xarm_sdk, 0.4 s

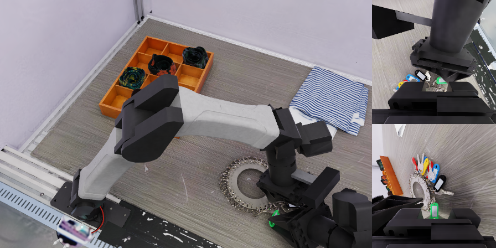R 138 -125 36, 39 54 -74, -41 -62 -67, 18. L 196 -104 45, -23 -42 -87, -92 40 5, 13. Camera -126 -3 719, 53 22 -82, 40 -92 1
right.set_servo_cartesian([138.0, -125.3, 36.3, -137.9, -1.1, -34.6])
right.set_gripper_position(207)
left.set_servo_cartesian([195.8, -104.1, 45.3, 176.7, -28.8, -112.0])
left.set_gripper_position(154)

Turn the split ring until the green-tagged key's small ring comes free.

right.set_servo_cartesian([146.5, -116.1, 49.8, -133.1, -2.9, -33.8])
right.set_gripper_position(0)
left.set_servo_cartesian([195.3, -110.7, 49.1, 177.7, -29.6, -113.5])
